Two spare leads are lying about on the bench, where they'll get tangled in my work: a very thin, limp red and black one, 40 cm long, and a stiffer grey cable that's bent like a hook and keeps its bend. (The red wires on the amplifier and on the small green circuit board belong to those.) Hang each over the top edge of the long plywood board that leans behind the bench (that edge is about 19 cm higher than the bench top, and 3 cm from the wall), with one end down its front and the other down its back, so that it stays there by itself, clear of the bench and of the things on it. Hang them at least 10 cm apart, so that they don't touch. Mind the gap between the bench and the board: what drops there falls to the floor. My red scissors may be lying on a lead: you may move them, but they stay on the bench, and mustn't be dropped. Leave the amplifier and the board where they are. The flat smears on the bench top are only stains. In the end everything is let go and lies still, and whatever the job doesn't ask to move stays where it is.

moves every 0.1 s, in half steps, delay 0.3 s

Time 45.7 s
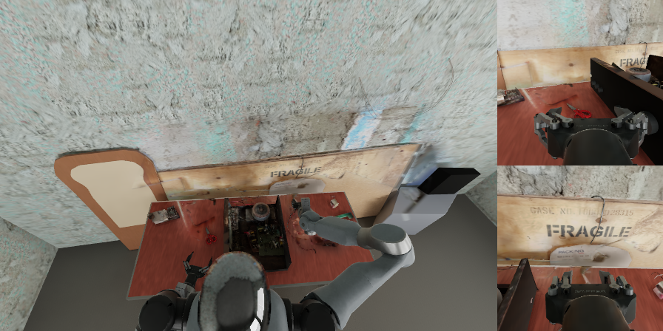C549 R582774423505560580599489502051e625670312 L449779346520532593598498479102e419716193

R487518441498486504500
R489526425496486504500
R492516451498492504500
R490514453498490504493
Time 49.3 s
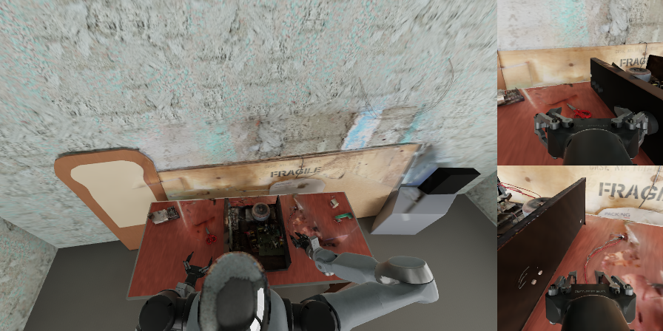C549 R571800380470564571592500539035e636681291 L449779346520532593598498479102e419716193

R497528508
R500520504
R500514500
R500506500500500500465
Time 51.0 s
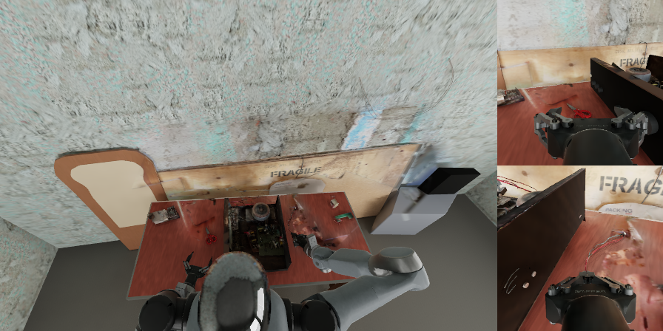C549 R571802383470566569592500539001e634680298 L449779346520532593598498479102e419716193

hold
hold
hold
hold
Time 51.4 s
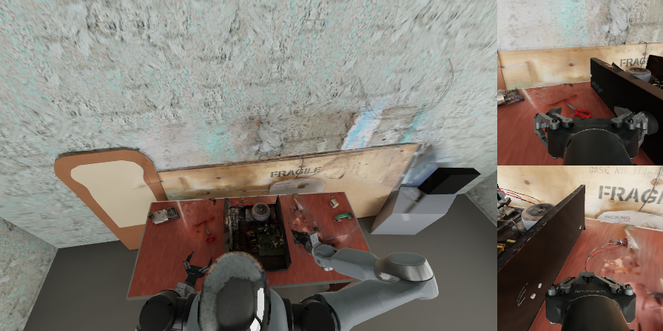C549 R570796384470565570592501539001e636677291 L449779346520532593598498479102e419716193

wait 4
R500482504502502500500
R501462506
R501424514504504500500
R502394522504506500500
R498376526506508503500
R498372528508508503500
R500374526508508503500
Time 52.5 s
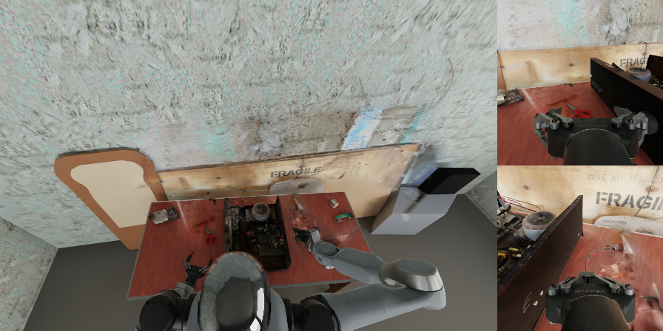C549 R571787385472565571593500537001e638676284 L449779346520532593598498479102e419716193

R499372530508508503500e506536436
R497374538508508503500
R492376543508506503500
R485386555508506501500
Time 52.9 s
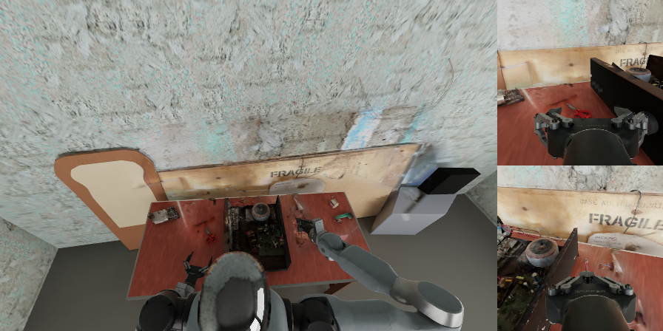C549 R572764389475563574595500532001e640678269 L449779346520532593598498479102e419716193

R480394566508506499500
R473410580506506499500
R470420592506508499500
R469444584504506496500
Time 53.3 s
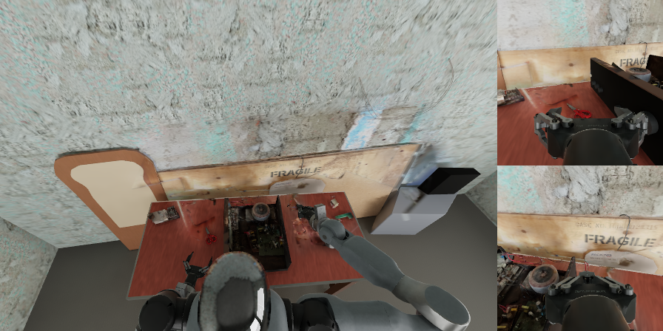C549 R569741398477560577596501527001e639675270 L449779346520532593598498479102e419716193

R472464572
R474474566502504500500
R484482547
R482486545
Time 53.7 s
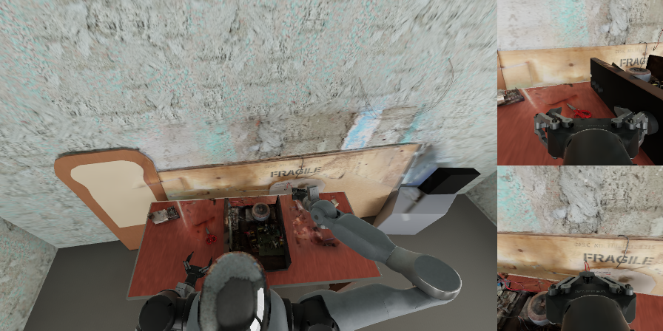C549 R562727414481558579597500524001e634660287 L449779346520532593598498479102e419716193

R479484556502504500500
R472474568504504498500
R482486547
R482484549502504500500
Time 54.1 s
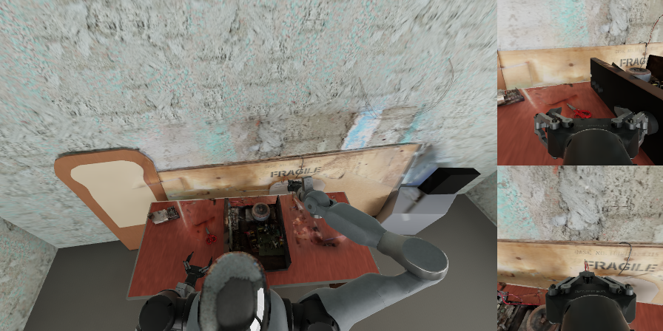C549 R558723424482557580598500522001e628654297 L449779346520532593598498479102e419716193

R477484558
R470476568502504500500
R482484547
R480484546502504500500
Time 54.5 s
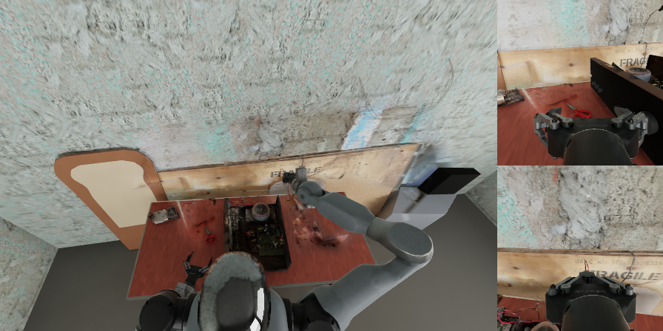C549 R553720434484556581598500520001e622650307 L449779346520532593598498479102e419716193

R477484556
R468476567504504500500
R482484549
R482488549
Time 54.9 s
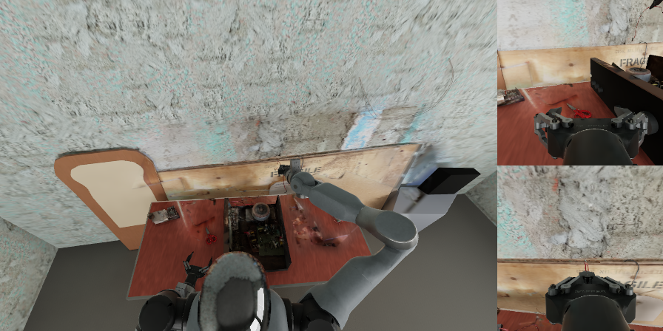C549 R548716444485555582598500518001e615648315 L449779346520532593598498479102e419716193

R481486559500504500500
R472480568
R476484570
R482490573502504500500
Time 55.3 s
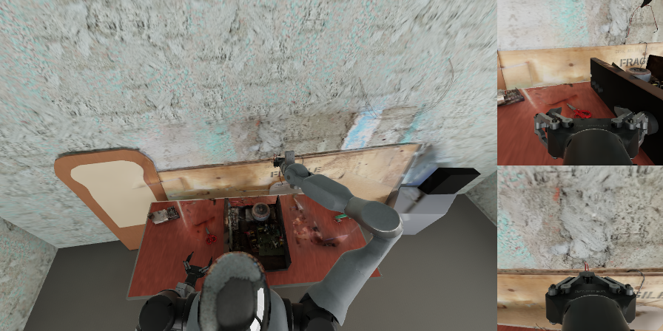C549 R544713455487554583599500516001e607648323 L449779346520532593598498479102e419716193

R488492563
R486496563e460524539
R490496571e456530540
R493498554
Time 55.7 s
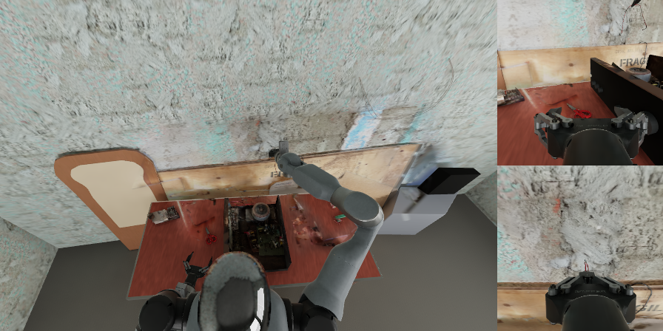C549 R539710468488553584599499514001e597649332 L449779346520532593598498479102e419716193

R495498556
R492498568
R493500554
R499526536
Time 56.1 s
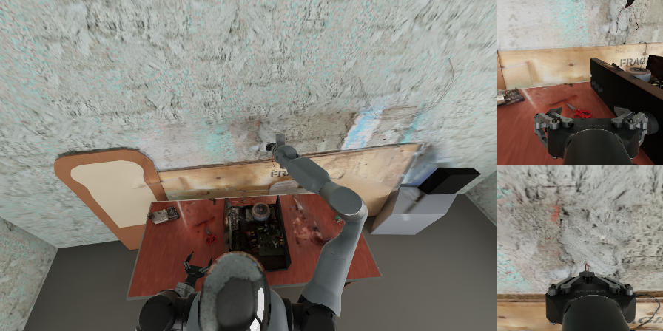C549 R537710480488553584599500514001e589653339 L449779346520532593598498479102e419716193

R501554532
R498554520
R499554508
R502558504
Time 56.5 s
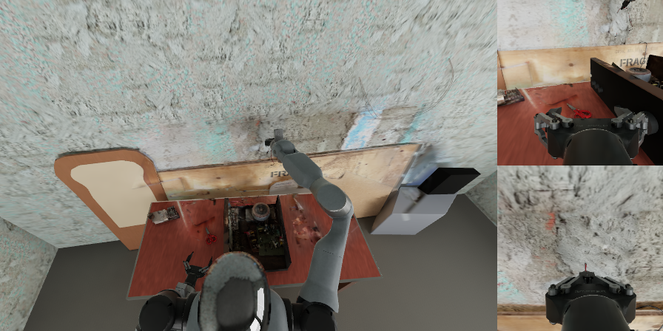C549 R536712489488553584599500514001e581658344 L449779346520532593598498479102e419716193

R500570500
R498574498e507546509
R496572500e505550508
R498568498
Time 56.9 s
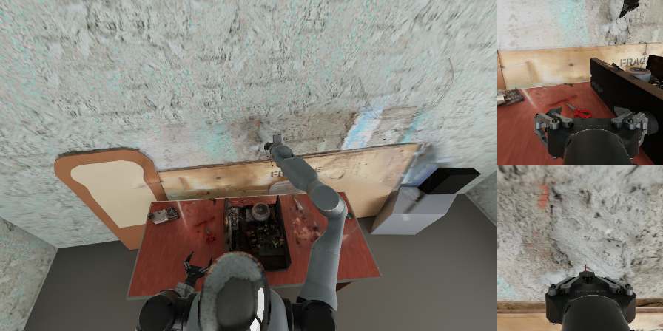C549 R536723491489553584599500514001e579664346 L449779346520532593598498479102e419716193

R502566500
R502566502
R500560498
R498554498
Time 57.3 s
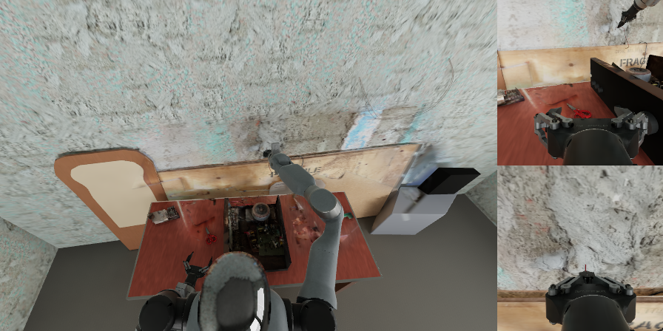C549 R535737491488553584599500514001e580672348 L449779346520532593598498479102e419716193

R498542500
R500542500
R500534500e500528502
R500522500e502522500
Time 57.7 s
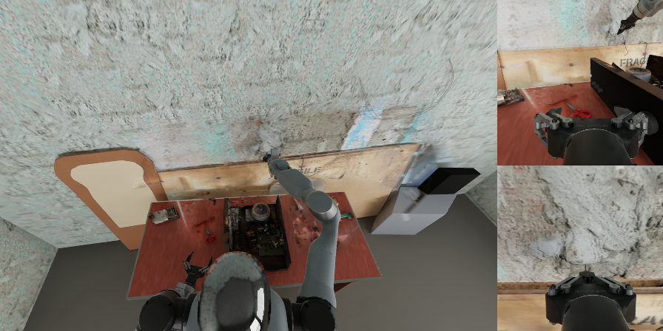C549 R536747491489553584599500514001e579678349 L449779346520532593598498479102e419716193

R500520500
R504516500
R502516500
R498514500
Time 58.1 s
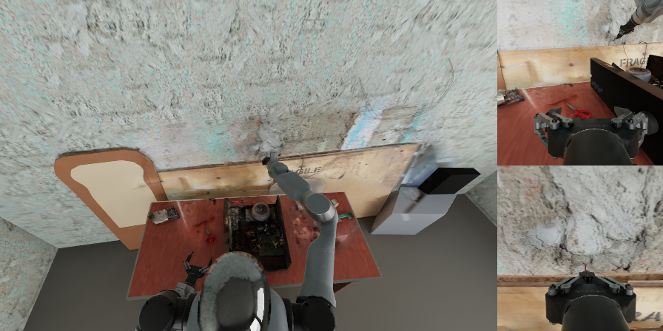C549 R535753491488553584599500514001e578682349 L449779346520532593598498479102e419716193

R498514500
R498514500
R498514500
R498510500
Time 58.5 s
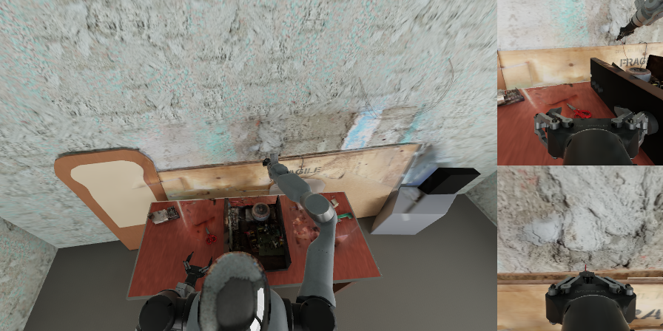C549 R536755491489553584599500514001e578684349 L449779346520532593598498479102e419716193

R498506500
R500502502
hold
hold
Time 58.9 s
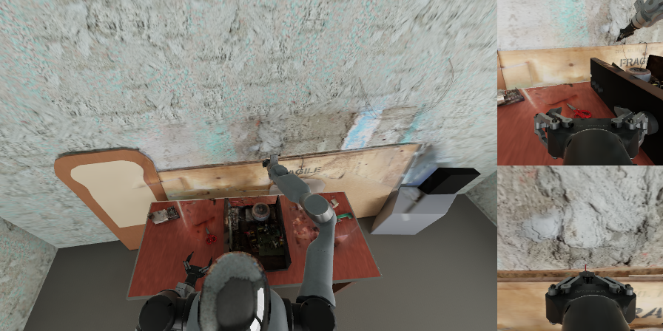C549 R536757490489553584599500514001e578685350 L449779346520532593598498479102e419716193

hold
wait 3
R500500500500500500525
R500500500500500500525
R500500500500500500520
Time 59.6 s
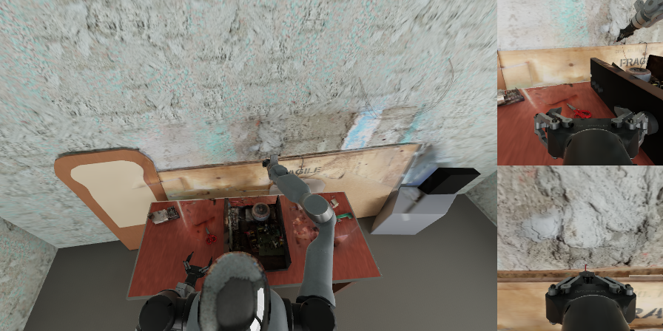C549 R536757491489553584599500514001e577685350 L449779346520532593598498479102e419716193

R500500500500500500506
R500500500
hold
hold
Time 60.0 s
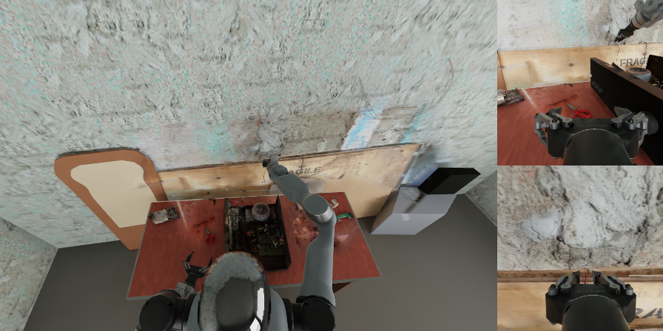C549 R536757491489553584599500514025e577685350 L449779346520532593598498479102e419716193

hold
R501492488
R502482478
R506460460
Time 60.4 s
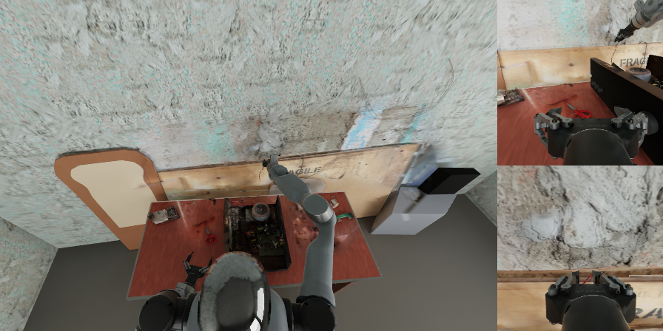C549 R536757491489553584599500514025e579684349 L449779346520532593598498479102e419716193

R507446446
R503440438502498502527
R500440436500498502527
R501450444500500502533
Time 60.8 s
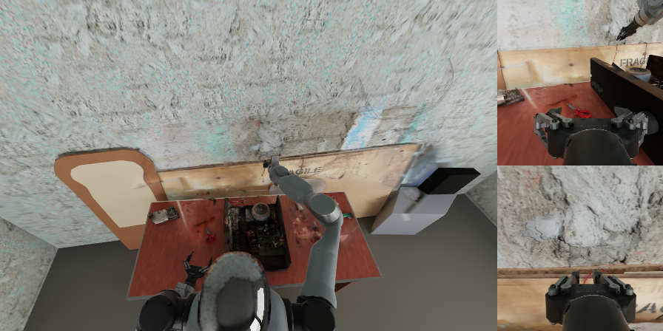C549 R537753485489553584599499513025e584680347 L449779346520532593598498479102e419716193

R500454454500500500519
R498476474500498500511
R497490490
hold
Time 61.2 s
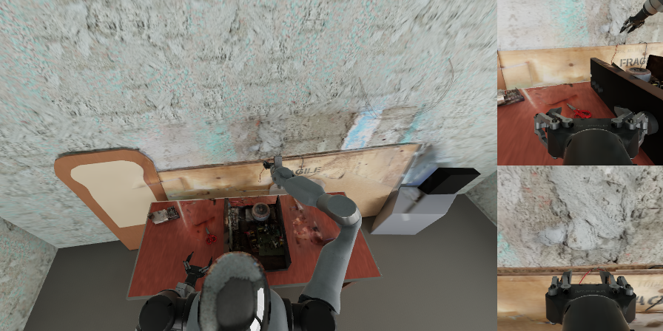C549 R538742473489553584599500513063e595671341 L449779346520532593598498479102e419716193

hold
hold
hold
hold
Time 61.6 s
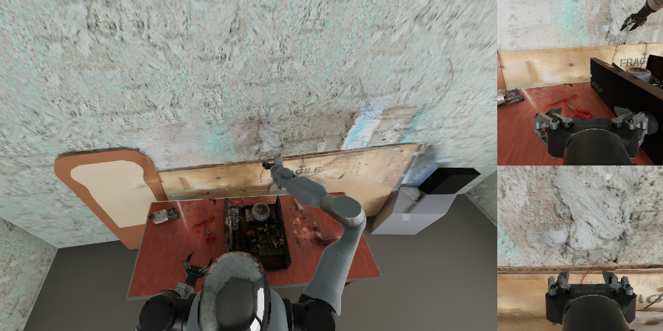C549 R538741472488553584599500514066e596670340 L449779346520532593598498479102e419716193

hold
R503510514500500500495
R505520529498500500495
R510536545496502500486
R511544555496502500489
R510536545498502500493
R512536545498502500489
R512540549498502500491
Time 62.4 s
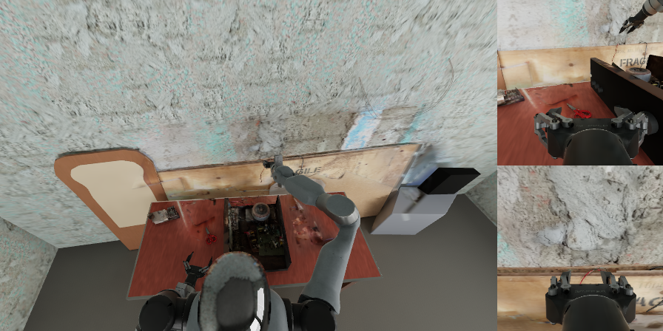C549 R538745478488554583599500514056e592673343 L449779346520532593598498479102e419716193

R511534537498502498493
R507532529
R504530528
R502528518
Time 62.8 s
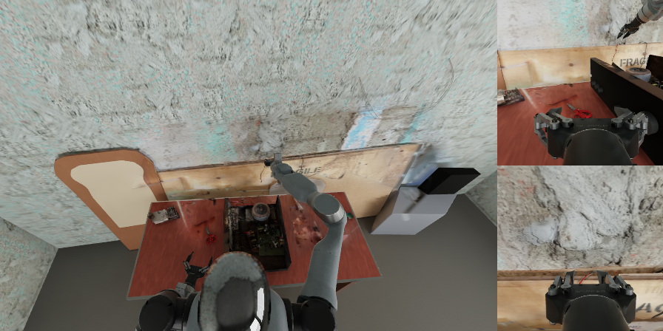C549 R540753487488555582599500514044e584680347 L449779346520532593598498479102e419716193

R503524510
R501522508
R498520504
R500514500
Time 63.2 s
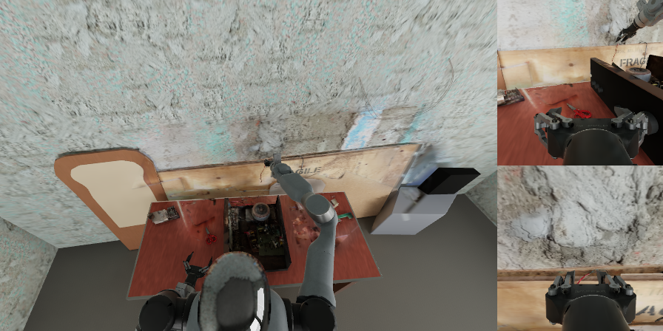C549 R540758491489556582599500514043e578685349 L449779346520532593598498479102e419716193

R500504500500500502460
R500502500500500502460
R500502500500500500469
R500502500500500500489
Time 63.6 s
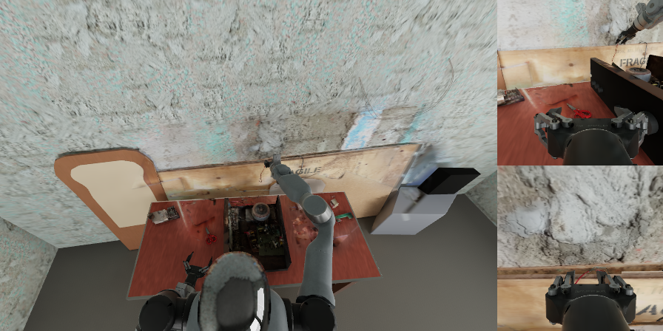C549 R540761492489556582599500514037e577687350 L449779346520532593598498479102e419716193

hold
hold
hold
R500494500
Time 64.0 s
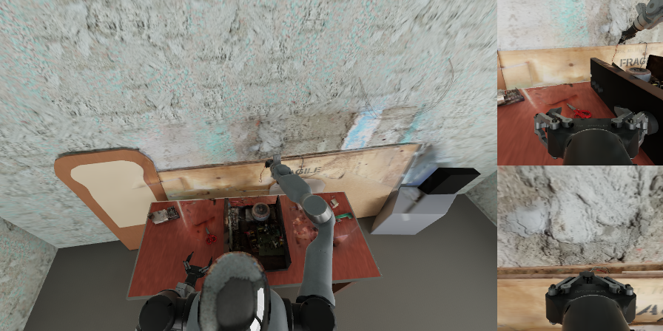C549 R540761492489556582599500514000e577686350 L449779346520532593598498479102e419716193

R500488500
R500478500
R500468502
R500476502
R500490500
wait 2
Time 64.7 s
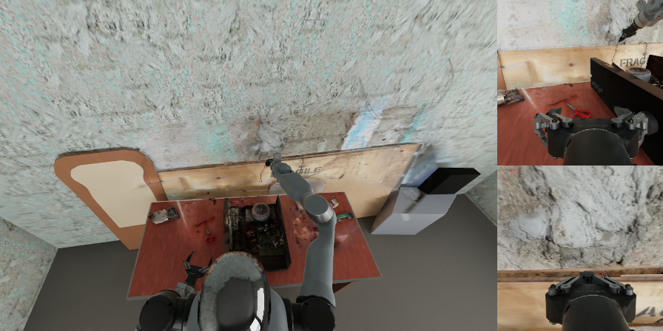C549 R540757492488556582599500514000e578685350 L449779346520532593598498479102e419716193

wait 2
R499500494502500500514
R495500488504500500508
R488500473506500501516
R483500462510500501510
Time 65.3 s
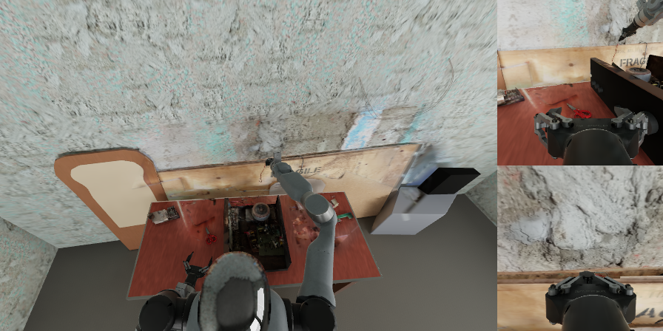C549 R540757491489555583599500514002e579684349 L449779346520532593598498479102e419716193

R478508458510498503520
R477516460506498503514
R486512475504498500509
R489516485502498500507
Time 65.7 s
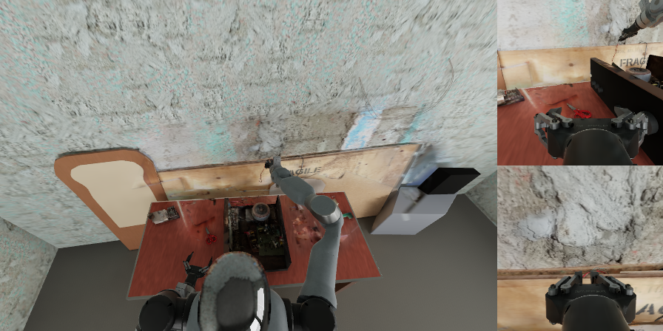C549 R539756487489550586599500513018e584683347 L449779346520532593598498479102e419716193

R495518492502500500506
R495522492
R497518492e492496503
R496512496e492492503
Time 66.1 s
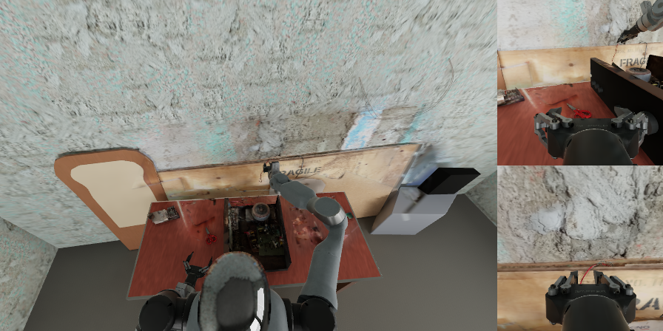C549 R536758482488547587599501513032e587683346 L449779346520532593598498479102e419716193

R494508497
R492506499
R494510497
R494512497
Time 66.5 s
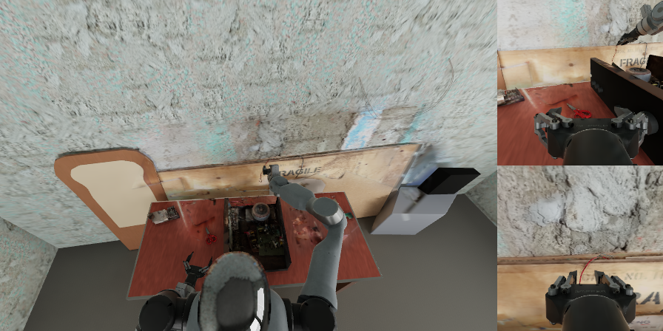C549 R536762481488547587599500513034e586684347 L449779346520532593598498479102e419716193

R498510498
R498504500
hold
hold
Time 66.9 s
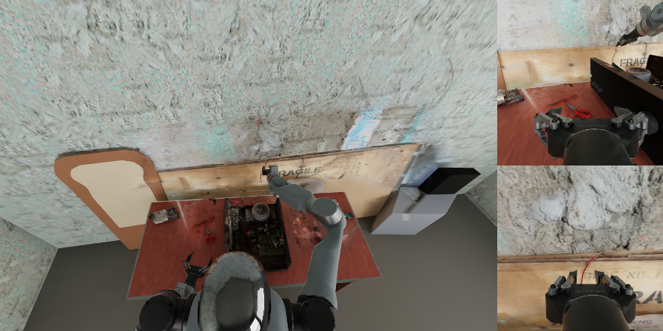C549 R535763481488547587599501513034e586684347 L449779346520532593598498479102e419716193

hold
R498502504
R497506508
R497508510
R499506506
R499504506
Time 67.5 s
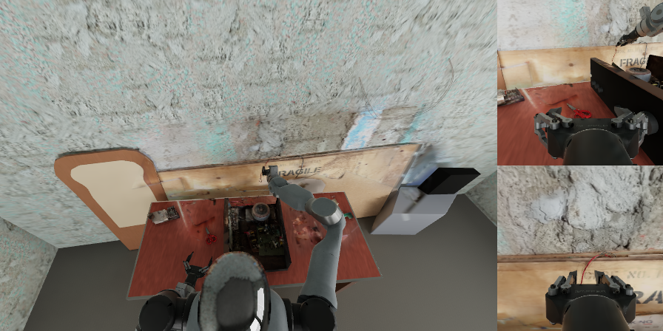C549 R535764481488547587599501513034e585685347 L449779346520532593598498479102e419716193

R497506508
R495508510
R497506506500498498500e486496505
R497504506e486494505
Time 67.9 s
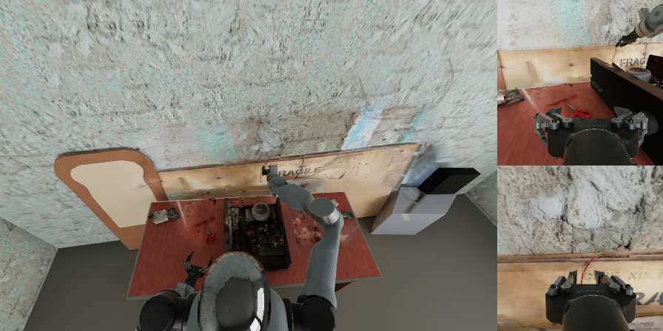C549 R535765483488547587599500513034e584686348 L449779346520532593598498479102e419716193

R499502510
R497500512
R499504506
R497506506
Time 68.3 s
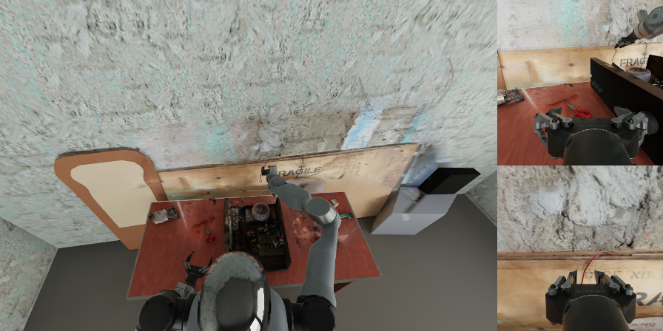C549 R534766484488547587599499514034e581687349 L449779346520532593598498479102e419716193

R497506508
R497506510
R497506506
R498502502500500500466
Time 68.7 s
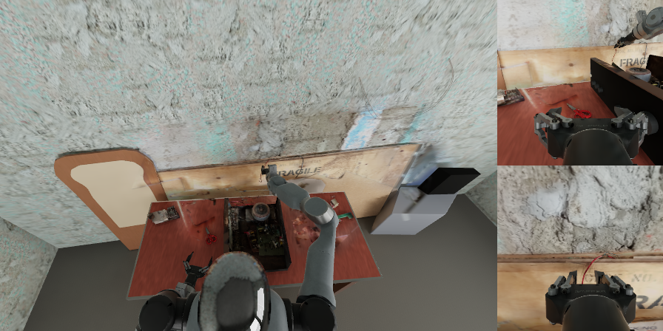C549 R534767486488547587599499514034e579688349 L449779346520532593598498479102e419716193

R498500500500500500465
R498500500500500500476
hold
hold
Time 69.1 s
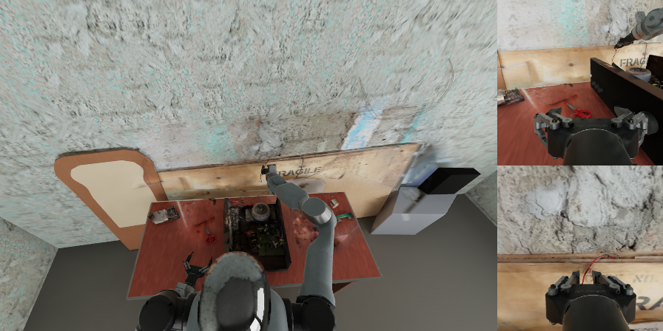C549 R534768487488547587599499514014e578688349 L449779346520532593598498479102e419716193

hold
hold
R500496500
R500492498
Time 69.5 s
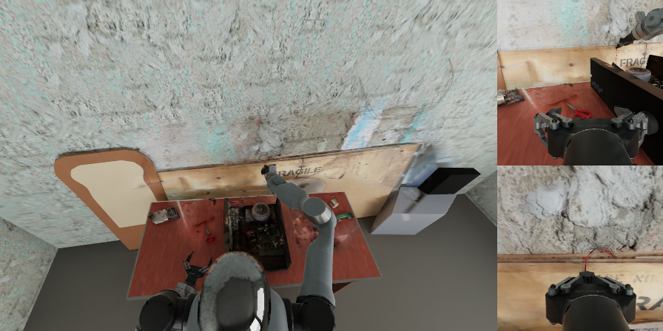C549 R534768487488547587599499514001e578688349 L449779346520532593598498479102e419716193

R500488498
R502486498
R502486500
R502488500
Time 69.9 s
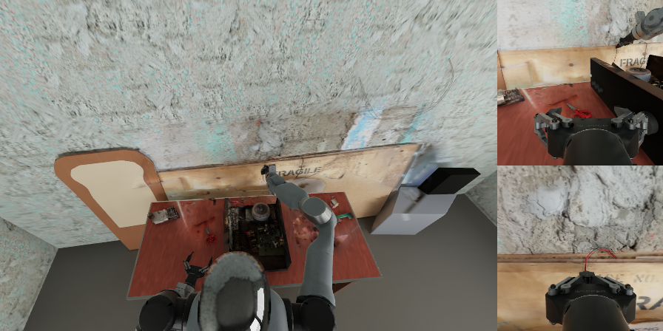C549 R534767486488547587599499514001e578688349 L449779346520532593598498479102e419716193

R502486500
R502486500
R502484500
R502486500
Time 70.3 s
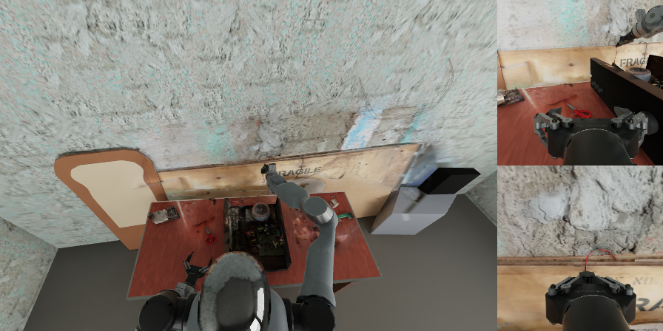C549 R534765486488547587599499514001e579687349 L449779346520532593598498479102e419716193

R502488500
R502492500
R502496500
R504496500
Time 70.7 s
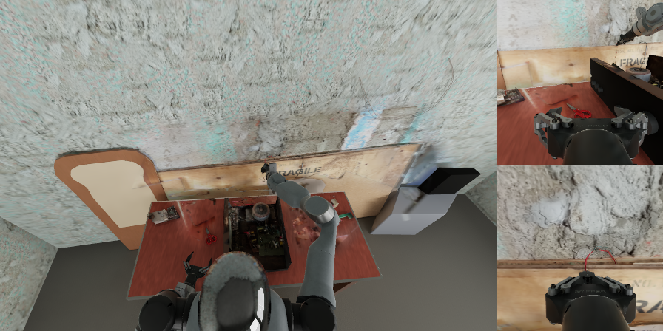C549 R534763486488547587599499514001e580685349 L449779346520532593598498479102e419716193

R502498500
hold
hold
hold
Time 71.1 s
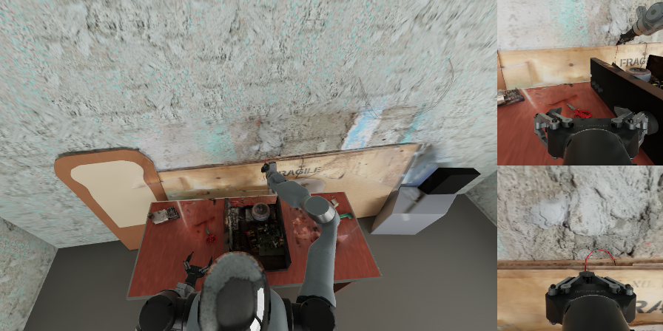C549 R534762486488547587599499514001e580685349 L449779346520532593598498479102e419716193

R492498499
R484498499500498502500
R462500495500496502500
R448502493500494500500
R439502491500494500500
R443500491502494500500
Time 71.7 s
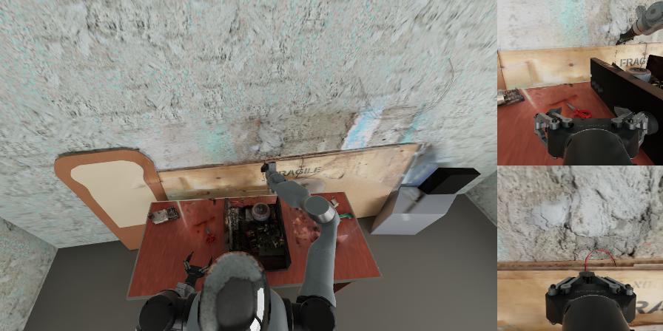C549 R532762486488547587599500514001e579685349 L449779346520532593598498479102e419716193

R445502491
R445504491500496502500
R441504491500494502500
R446504493
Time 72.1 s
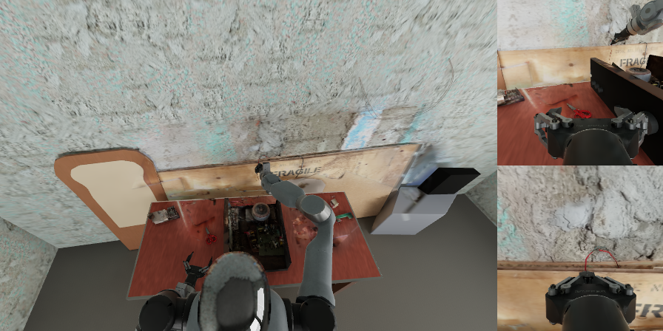C549 R522761485485546587598500518001e575685350 L449779346520532593598498479102e419716193

R466504495
R470502495500496500500
R474504498
R468504495e492514501
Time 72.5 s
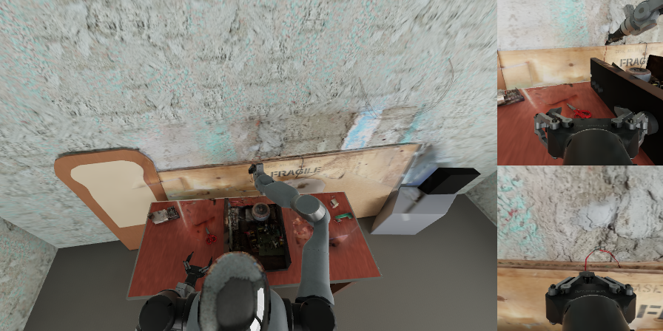C549 R511762483482546587598500520001e571685351 L449779346520532593598498479102e419716193

R478504496502498500500e496514500
R488510497
R492516497
R490518497
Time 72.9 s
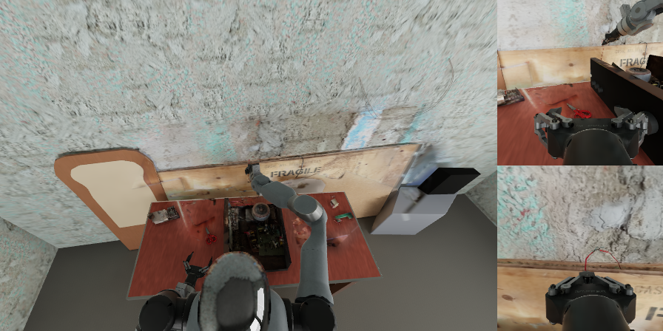C549 R506761482480545587598500522001e569687352 L449779346520532593598498479102e419716193

R492514499
R496510500
R498510500
R500512500
